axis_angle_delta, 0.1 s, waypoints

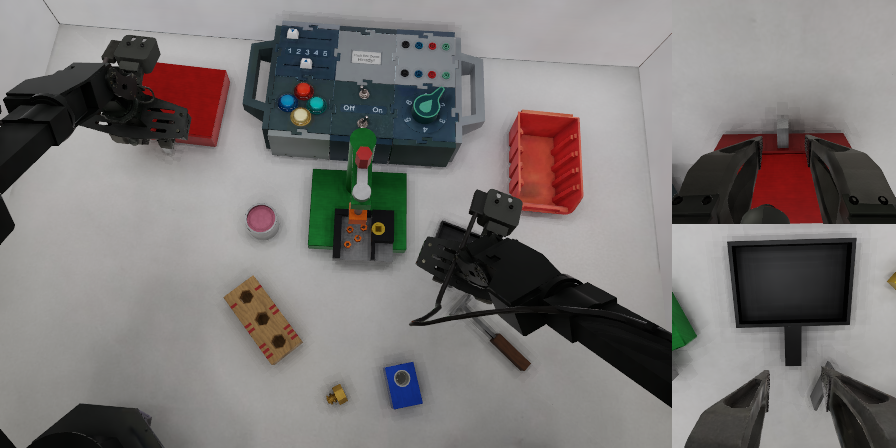R 304 -167 54, 10 -3 -99, -30 -95 0, 35. L 487 325 63, 14 0 -99, 5 100 0, 37. Camera 154 16 774, 29 1 -96, 9 -100 1

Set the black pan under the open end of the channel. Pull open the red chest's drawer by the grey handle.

right position: 0.1 -0.1 -1.9; rotation: -0.14 -0.03 0.99 0.7; gripper: 3.4
left position: 0.3 0.0 -1.8; rotation: -0.38 -0.33 -0.87 0.4; gripper: 3.6
